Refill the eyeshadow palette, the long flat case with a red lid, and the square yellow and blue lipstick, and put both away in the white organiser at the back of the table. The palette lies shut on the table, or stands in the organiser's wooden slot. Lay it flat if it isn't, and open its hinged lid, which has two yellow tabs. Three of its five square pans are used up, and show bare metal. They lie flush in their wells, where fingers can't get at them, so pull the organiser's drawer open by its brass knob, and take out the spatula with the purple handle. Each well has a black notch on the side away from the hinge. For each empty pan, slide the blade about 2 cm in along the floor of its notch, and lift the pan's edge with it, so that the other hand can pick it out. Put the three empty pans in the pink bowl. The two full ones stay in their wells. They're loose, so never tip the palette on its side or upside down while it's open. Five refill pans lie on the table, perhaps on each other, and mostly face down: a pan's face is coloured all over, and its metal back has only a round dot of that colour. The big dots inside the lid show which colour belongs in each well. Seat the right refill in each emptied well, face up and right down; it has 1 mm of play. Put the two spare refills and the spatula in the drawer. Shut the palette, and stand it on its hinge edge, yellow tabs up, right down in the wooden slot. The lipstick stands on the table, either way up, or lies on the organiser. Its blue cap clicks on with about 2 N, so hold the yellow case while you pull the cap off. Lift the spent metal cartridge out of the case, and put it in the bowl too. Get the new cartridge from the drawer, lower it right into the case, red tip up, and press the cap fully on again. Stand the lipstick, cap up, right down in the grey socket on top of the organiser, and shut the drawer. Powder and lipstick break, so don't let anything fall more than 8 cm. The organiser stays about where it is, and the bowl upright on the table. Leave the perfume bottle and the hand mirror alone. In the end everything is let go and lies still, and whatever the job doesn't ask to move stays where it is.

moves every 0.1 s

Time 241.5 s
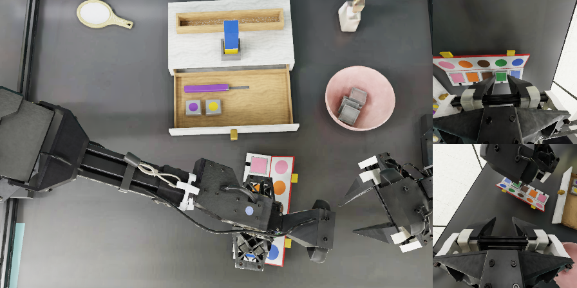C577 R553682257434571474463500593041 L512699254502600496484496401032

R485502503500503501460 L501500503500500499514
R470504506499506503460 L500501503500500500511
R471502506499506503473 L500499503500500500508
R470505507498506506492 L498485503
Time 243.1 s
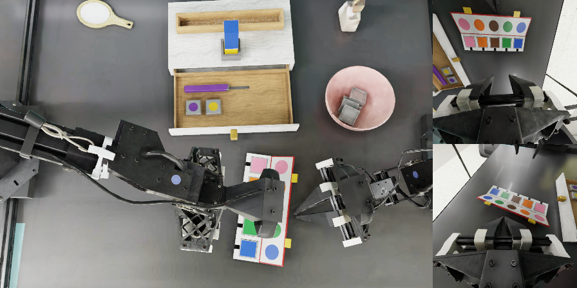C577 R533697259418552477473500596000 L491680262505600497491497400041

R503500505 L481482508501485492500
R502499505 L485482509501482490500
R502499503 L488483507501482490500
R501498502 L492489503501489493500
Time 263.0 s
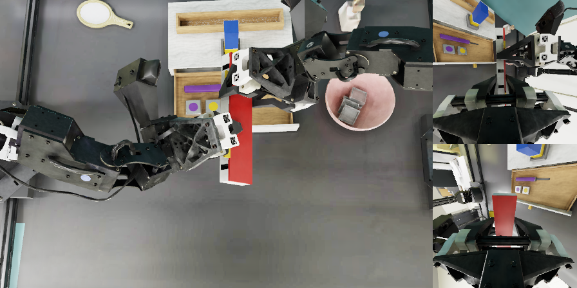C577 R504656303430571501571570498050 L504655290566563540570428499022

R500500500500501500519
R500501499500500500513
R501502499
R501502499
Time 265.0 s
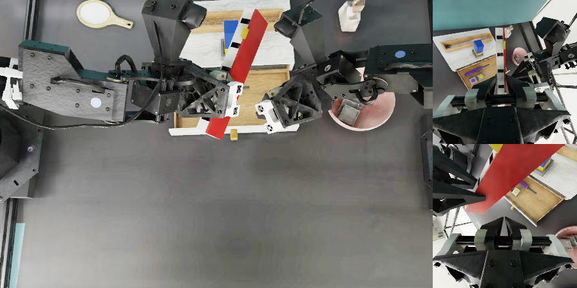C577 R515665298438579502565550558000 L502652309555574537581462455022

R506537490513483491500 L500486531505513508490
R507536490512482491500 L500488532505513508490
R507536491512482492500 L500490533505513508490
R508536491512482492500 L501492533505513507490
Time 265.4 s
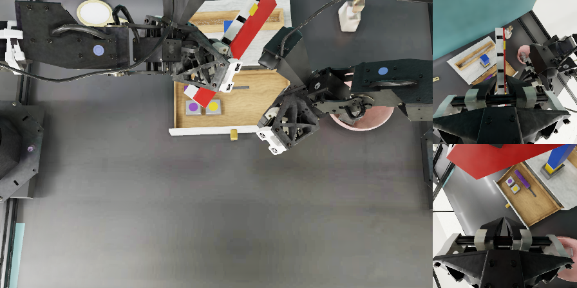C577 R516674296443582502553534578000 L501650320552578534574479436022

R508536490512482492500 L501496533504513508490
R508536490512481491500 L501497533504514507490
R509536490511481491500 L501499533504514507490
R509536490511481492500 L502498534504515507490
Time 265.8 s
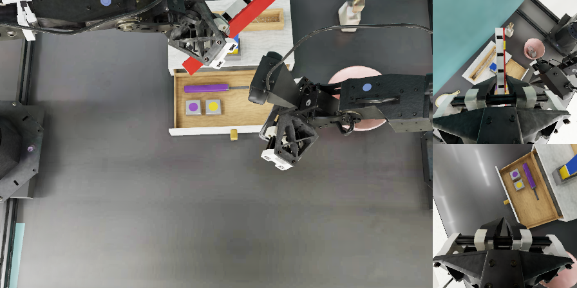C577 R517683294449586502534518592000 L500651331547583531560495420022

R510537491511481492500 L502499534503515506490
R509538493511482491500 L502500533503515505490
R510539496510482491500 L502502533503515505490
R510536504507489492500 L502505532502515504490
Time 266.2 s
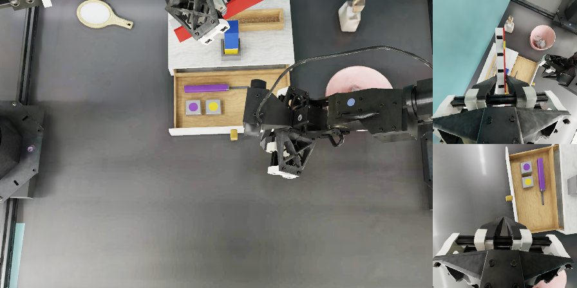C577 R518692293454589503513503599000 L499654343544586526540507409022

R508531512504497495500 L502508531502516504490
R507522525501505496500 L502510527501514502490
R507515537500509497500 L503510523501512501490
R506510544499512497500 L504514518501511500490
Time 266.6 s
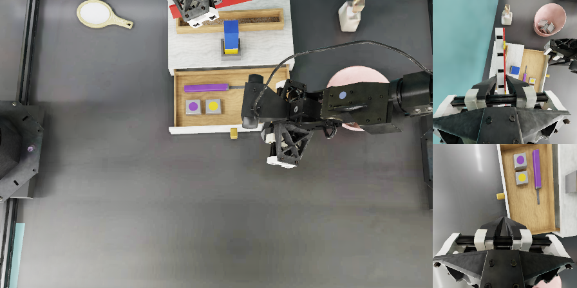C577 R519697301457590507516500599000 L498660352541589520518514403022

R504507544499513498500 L504516516501511500490
R503506541499512498500 L504524514501510499490
R503506537499511498500 L504529513500508498490
R502506530499509498500 L503527511500505498490
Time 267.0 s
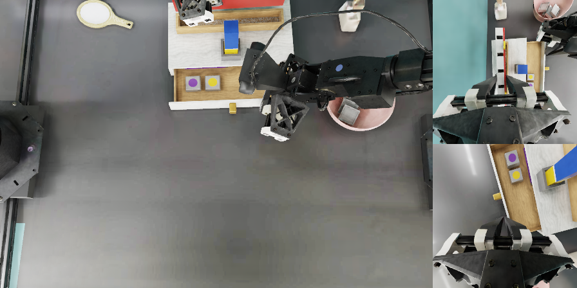C577 R519697314458590512528500596000 L499670356541589517502517402022

R503506529499509498500 L502526506
R503506528499509498500 L502520502498499497490
R503506526498508498500 L502516500498498497490
R504506521498507499500 L502510500498497497490
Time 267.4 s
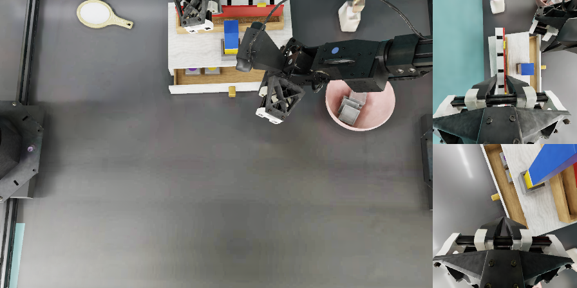C577 R518698322459590515535500594000 L499678357541590516499518402022

R503505517499506499500 L502504499498497497490
R503506515499505499500 L502501497498497497490
R503505513499504499500 L503499496498497497490
R503505512499504499500 L503498496498498497490
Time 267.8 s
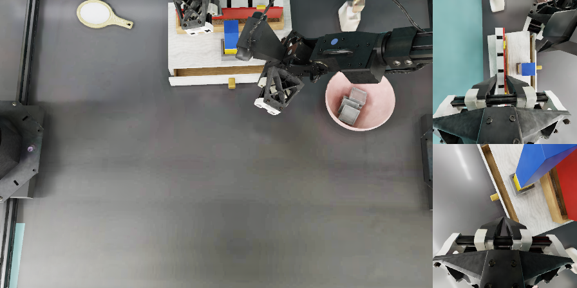C577 R518698326460590517538500592000 L499679357541590516499518402022

R503505511499504498500 L503498496498498497490
R503505512499504498500 L503498496498498497490
R504505512498504499500 L503497497498498497490
R503505510498504499500 L504496497498498497490
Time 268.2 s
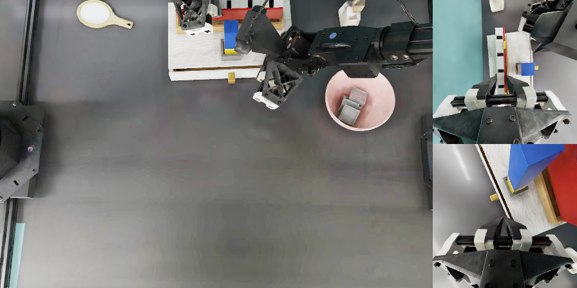C577 R518698329460590517540500592000 L499679357542590515499517402022

R504505506499503499500 L503497497498497497490
R503505504 L503497497498497497490
R503505503499502499500 L502497498
R503505502499502499500 L502497498
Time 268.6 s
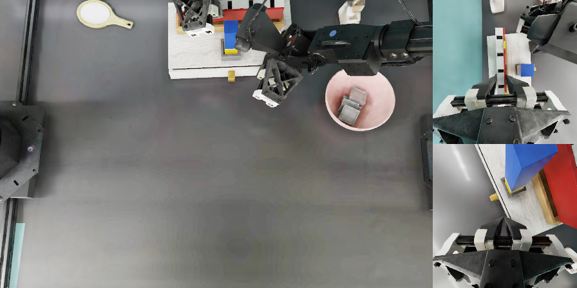C577 R518698330460590517540500592000 L499680356543589515501516401022

R504505502499502499500 L501497499
R503504502 L501496500
R503503502 L501496501
R503503501 L500498500
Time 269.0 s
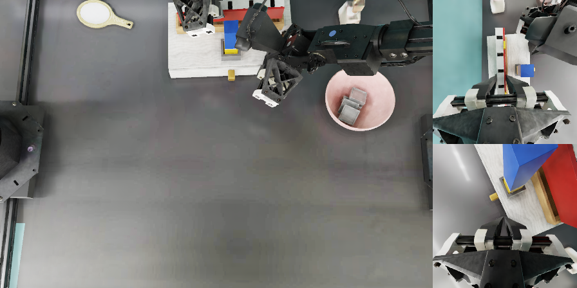C577 R519698330461590517541500591000 L500680356543589515502515401022

R502502501 L500498500
R502502501 L500498500
R502502502 L500497501
R502503501 L500498500
R502502501 L500497501
R502502501 L501498500
R502502502
R502502501
R502502502
R502503501
R502502501
R502502501 L500501501
R502502501 L499502501499500500490
R502492491 L499504501
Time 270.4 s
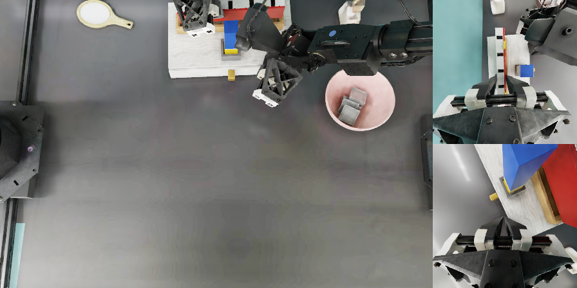C577 R519698330461590517542501591000 L500679356544589514502515401022

R503482480 L499505501
R502473470 L498506503499500501490
R500477472 L498506502
R500480474500497500500 L497507503498500501490
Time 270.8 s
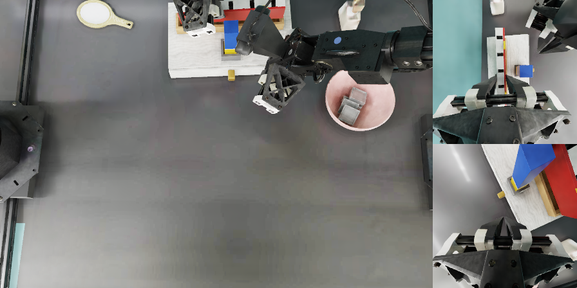C577 R519692324462591518544501590000 L500679356544589514502514401022

R502482477 L497509503
R502486482 L497509504
R501491486501497500500 L496509504
R501496490 L496510503
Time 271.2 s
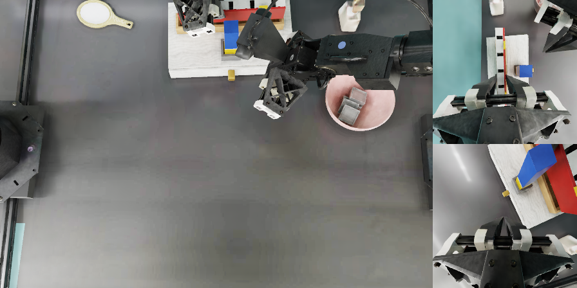C577 R519689321462591518544501590000 L500679356544589513502514401022

R502496492 L495510504
R502497492 L494510504499499502490
R501497492 L494510503
R501498493 L494510503
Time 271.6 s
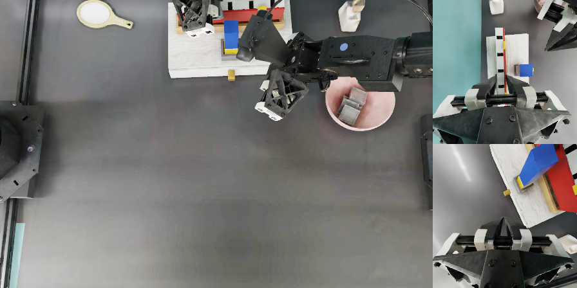C577 R519688320462591518543500590000 L499680356544589513502514401022

R500499496 L496509501
R500500498 L497508500
L497507499499500502490
L497508498
